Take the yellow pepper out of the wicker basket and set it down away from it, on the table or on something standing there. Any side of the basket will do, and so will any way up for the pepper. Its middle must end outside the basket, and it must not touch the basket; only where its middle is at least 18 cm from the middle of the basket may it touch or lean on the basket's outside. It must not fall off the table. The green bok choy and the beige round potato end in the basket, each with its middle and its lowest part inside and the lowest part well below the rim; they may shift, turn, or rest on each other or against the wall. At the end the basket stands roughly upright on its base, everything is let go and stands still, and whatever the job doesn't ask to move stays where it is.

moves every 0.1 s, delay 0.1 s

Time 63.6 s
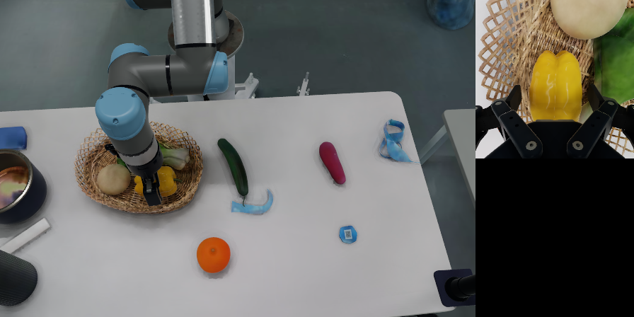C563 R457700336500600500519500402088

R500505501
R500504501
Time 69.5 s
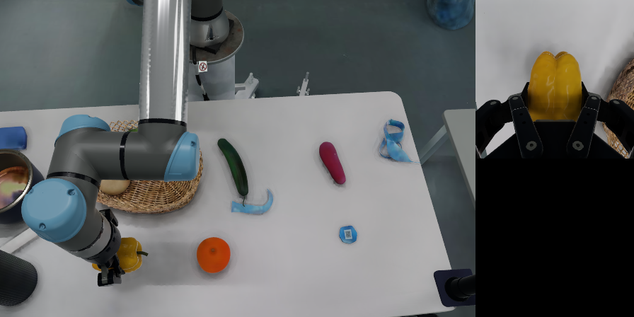C563 R443692291500600500520500402063

R500504501
R500504501
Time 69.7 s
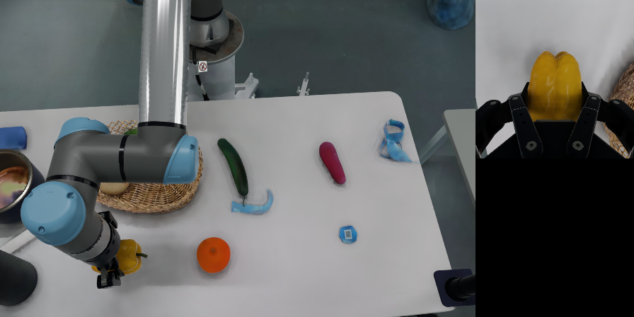C563 R443692290500600500520500402063

R500504501
R500504500
R500503500
R500502500
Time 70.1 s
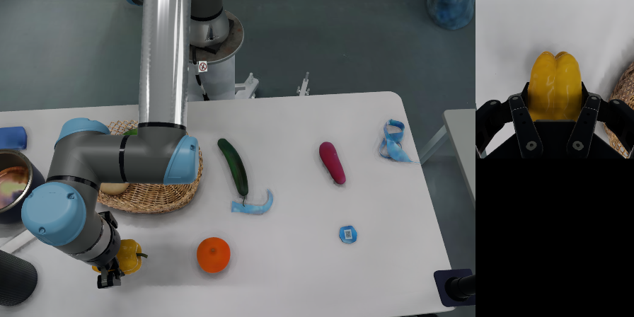C563 R443693291500600501520501402063

hold
hold
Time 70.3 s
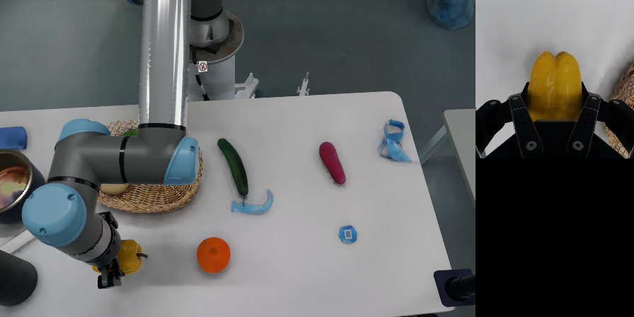C563 R443693291500600501520501402063

R500505500
R500509500
R500512500
R500511501
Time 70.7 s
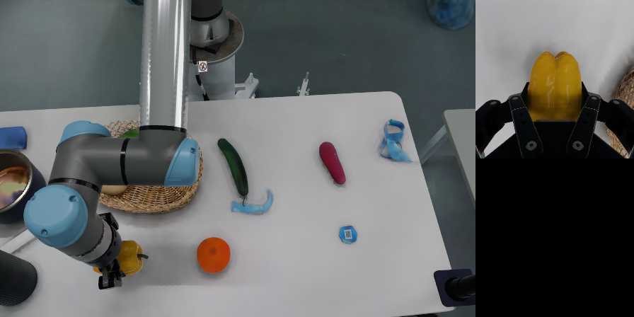C563 R443695290500600501520501402063

R500510501
R500509500
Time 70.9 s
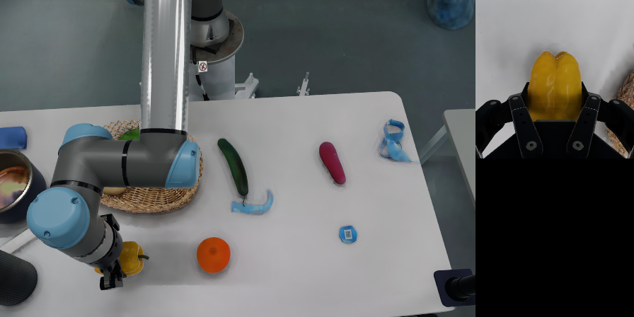C563 R443697290500600501520501402063

R500508500
R500507500
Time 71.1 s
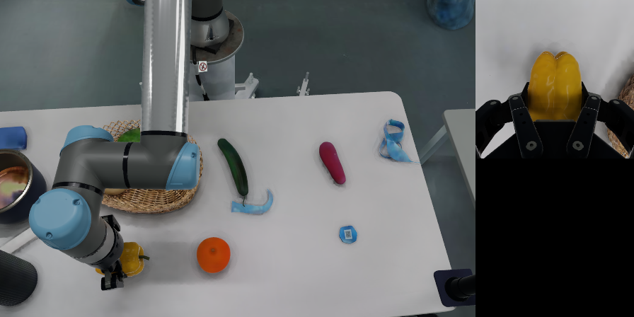C563 R443698290500600501520501402063

R500506501
R500506501
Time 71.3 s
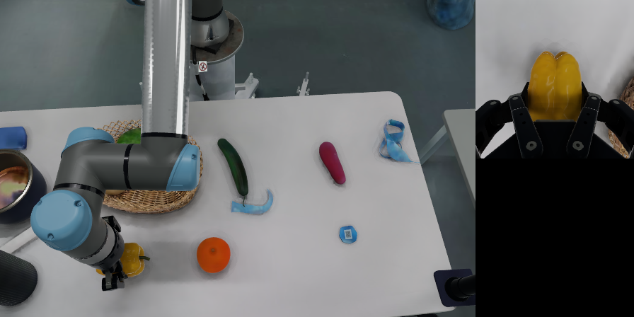C563 R443699290500600501520501402063

R500506501
R500506500
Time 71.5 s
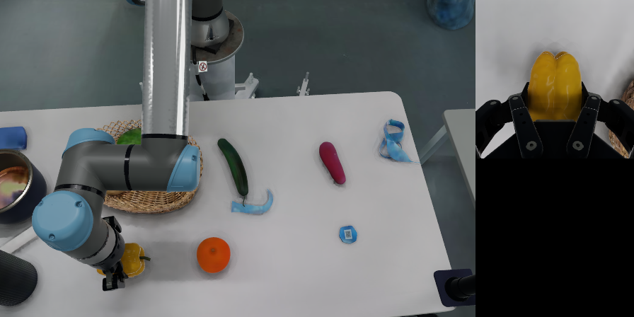C563 R443700291500600501520501402063

R500505500
R500504500
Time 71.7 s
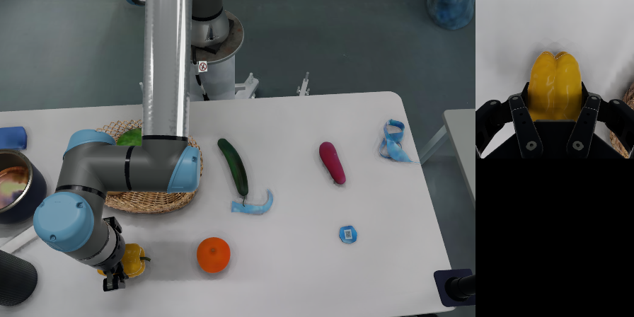C563 R443701290500600501520501402063

R500504501
R500504501
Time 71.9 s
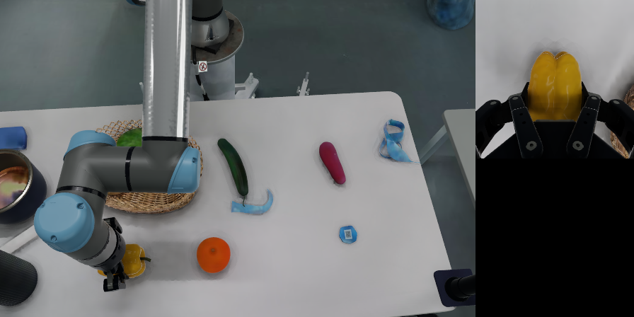C563 R443702290500600501520501402063

R500504501
R500503500
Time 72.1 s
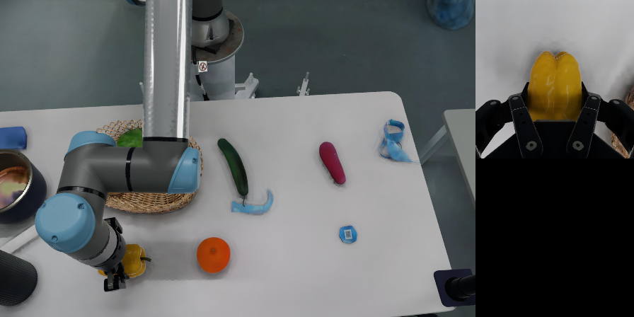C563 R443702291500600501520501402063

R500504500
R500504500
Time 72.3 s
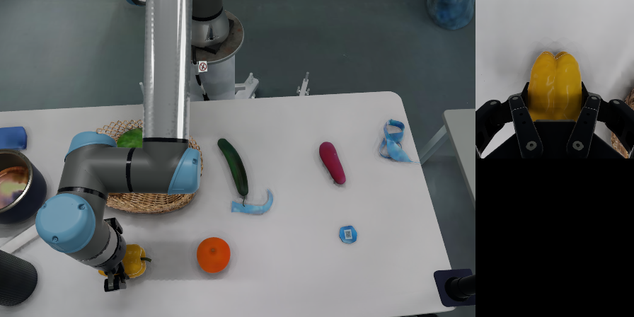C563 R443703291500600501520501402063

R500503500
R500503501
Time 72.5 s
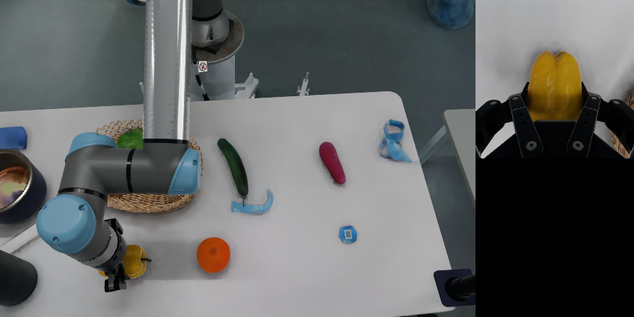C563 R443703290500600501520501402063

R500504501
R500504501
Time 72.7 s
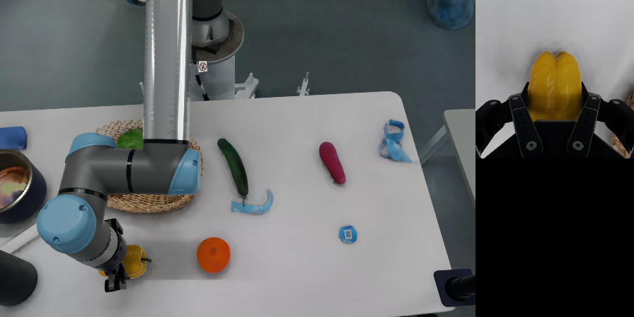C563 R443704290500600501520501402063

R500503500
hold
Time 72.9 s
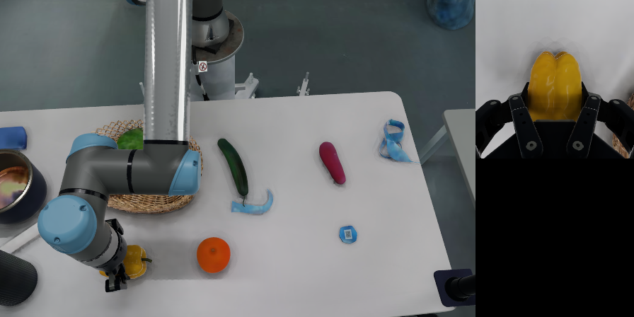C563 R443704291500600501520501402063

hold
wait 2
R500501500500500500526
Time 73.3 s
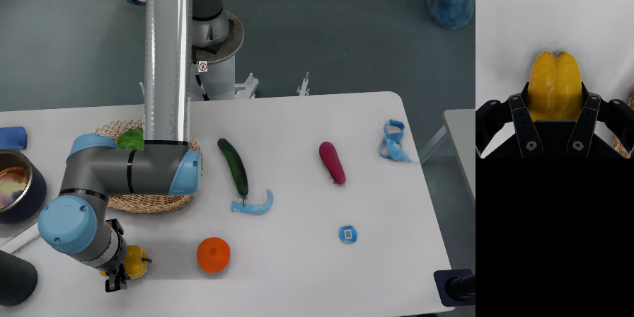C563 R443704291500600501520501402063

R500501500500500500526
R500501500500500500526
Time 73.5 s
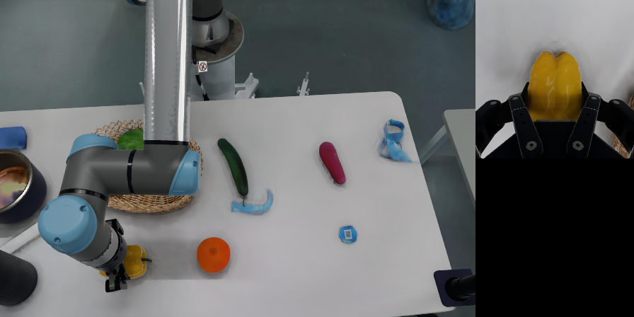C563 R443704290500600501519501402066

R500500500500500500519
R500500500500500500507
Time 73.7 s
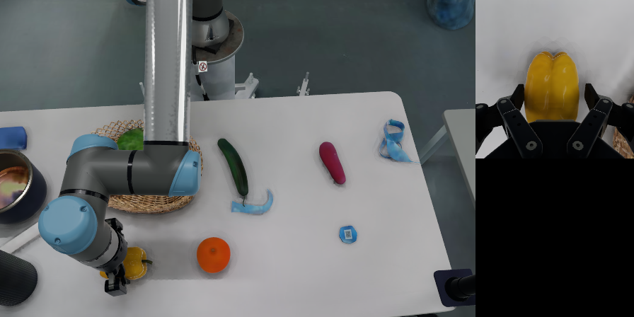C563 R443705290500600501519501402084

hold
hold
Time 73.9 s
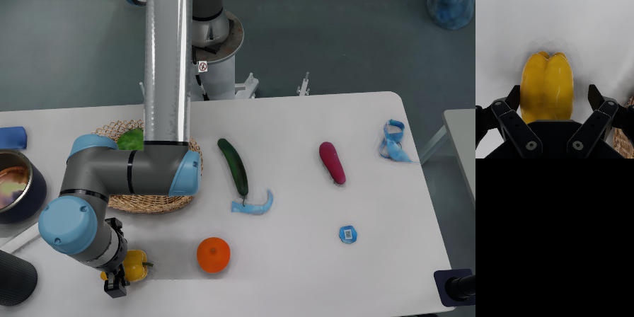C563 R443705290500600501519501402088

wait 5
R500494500
R500488500
R500482500
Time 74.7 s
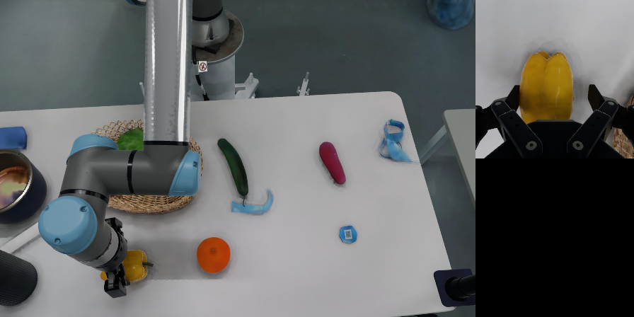C563 R443704291500600501519501402088

R500478499
R500478499
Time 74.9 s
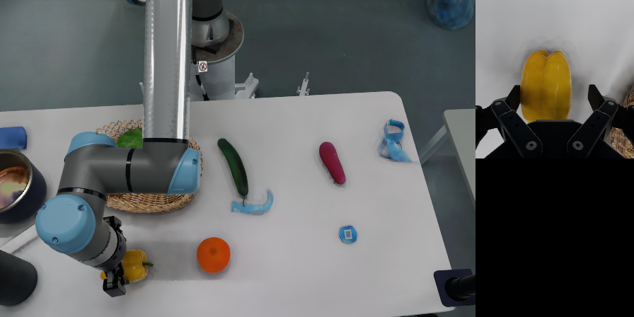C563 R443702291500600502519502402088

R500478498
R500483498
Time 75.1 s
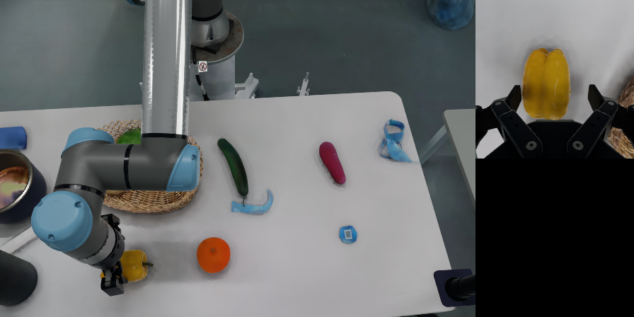C563 R443699291500600502519502402088

R500483498
R500482499
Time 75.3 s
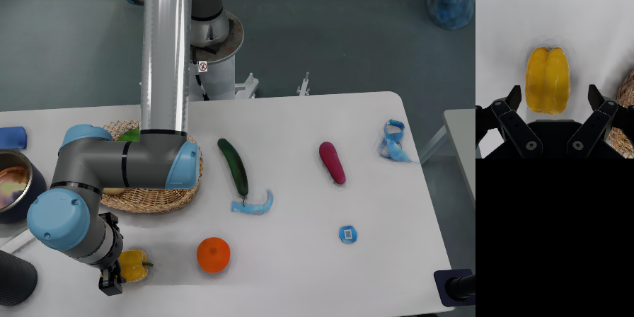C563 R443697291500600502519502402088

R500478499
R500478499
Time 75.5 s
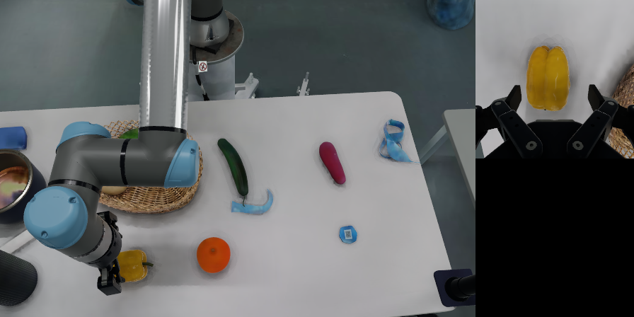C563 R443694291500600502519502402088

R500478499
R500478499
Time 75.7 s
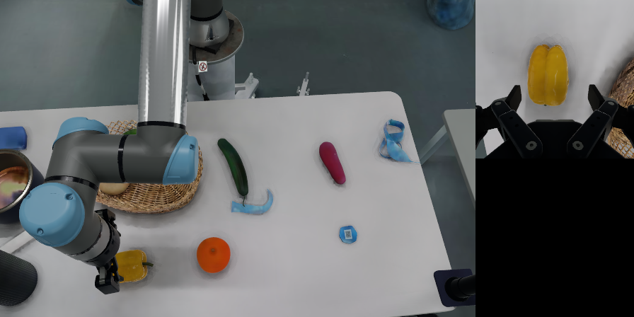C563 R443691291500600502519502402088

R500483499
R500489499
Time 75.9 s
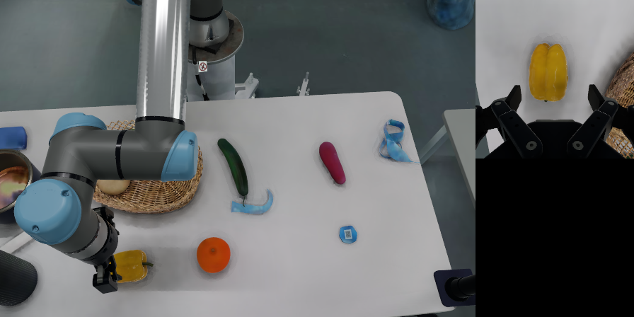C563 R443688291500600502519502402088

R500494499
R500495499
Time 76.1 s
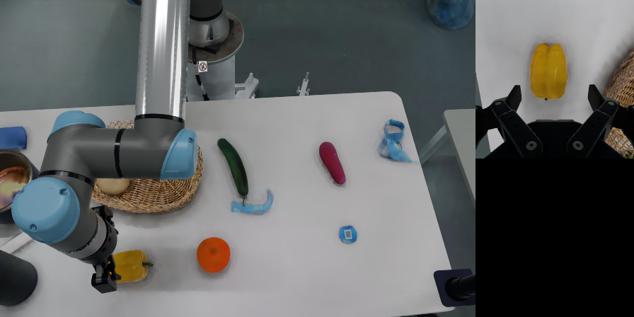C563 R443687291500600502519502402088

R500495499
R500496499
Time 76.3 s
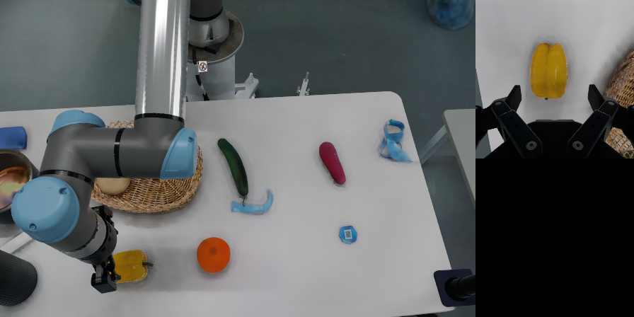C563 R443687290500600501519501402088

R500498500
hold
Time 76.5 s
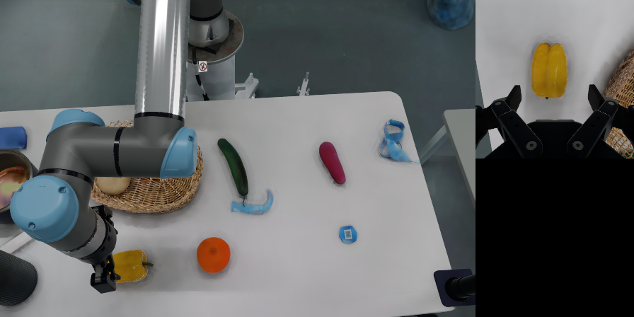C563 R443686290500600501519501402088

hold
hold
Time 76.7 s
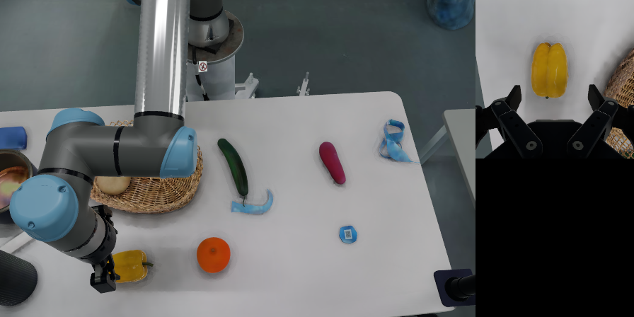C563 R443686290500600501519501402088

hold
hold
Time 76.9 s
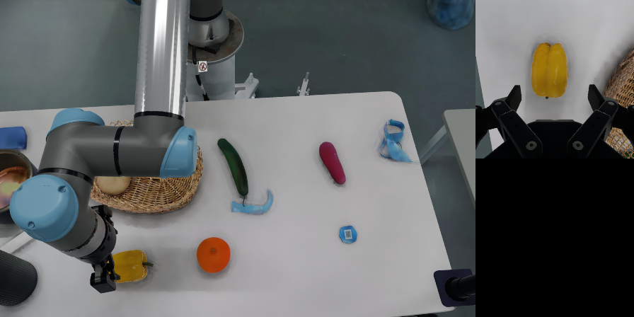C563 R443686290500600501519501402088

hold
hold
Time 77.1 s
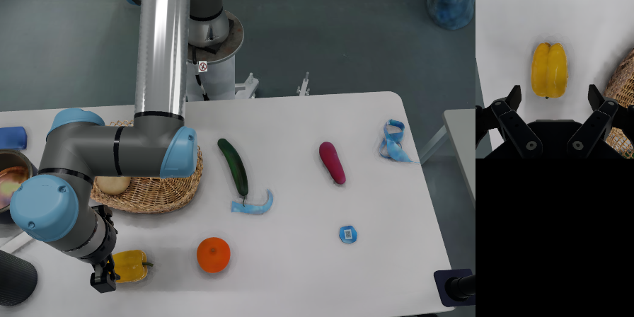C563 R443686290500600501519501402088

hold
hold
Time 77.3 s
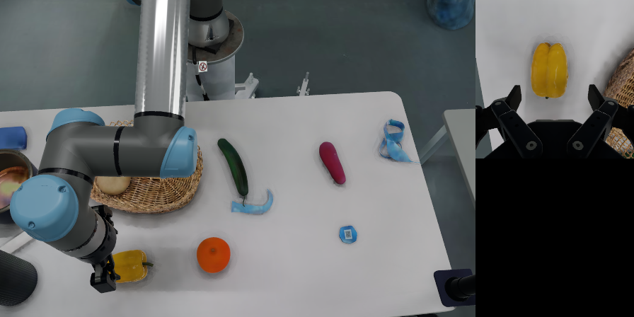C563 R443686290500600501519501402088

hold
hold
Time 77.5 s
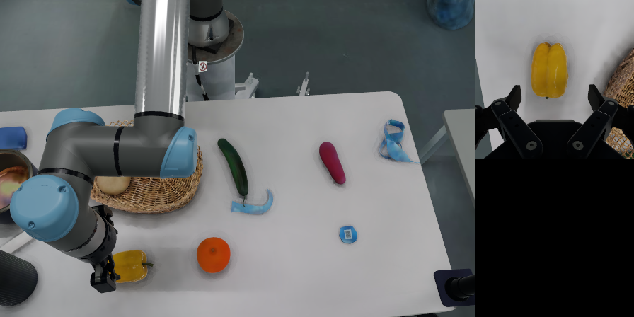C563 R443686290500600501519501402088

hold
hold
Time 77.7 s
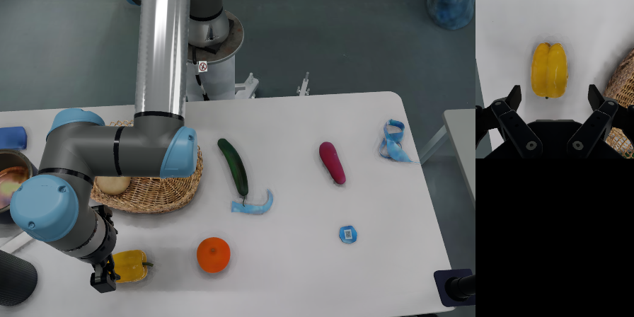C563 R443686290500600501519501402088

done
